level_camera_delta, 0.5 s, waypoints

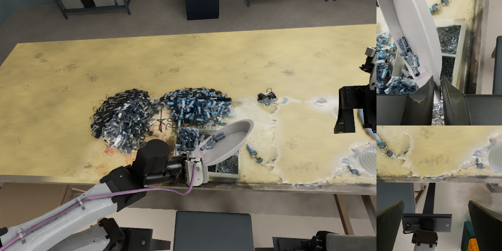R 367 469 252, 2 90 43, 100 -1 -4, 87. L -30 613 222, 83 49 28, 7 41 -91, 9. Camera 772, -9 85 52, 99 10 0

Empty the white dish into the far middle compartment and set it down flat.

R500500500 L498476504489502488491
